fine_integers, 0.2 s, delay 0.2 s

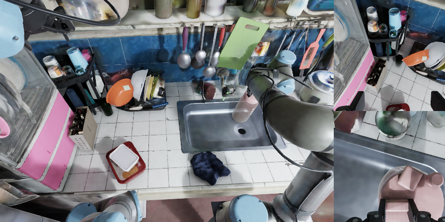R 612 -538 174, 24 7 -97, 29 -96 0, 32. L 348 284 692, 52 25 -82, 43 -90 0, 88. Camera -105 -18 934, 63 -1 -77, -4 -100 -2
61204,-53770,17383,-30452,-4509,-3920,3156,34836,28411,69205,-28049,-6274,-8836,8759

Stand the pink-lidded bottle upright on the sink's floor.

61245,-53772,17347,-30459,-4492,-3946,5526,34841,28418,69200,-28037,-6289,-8843,8760
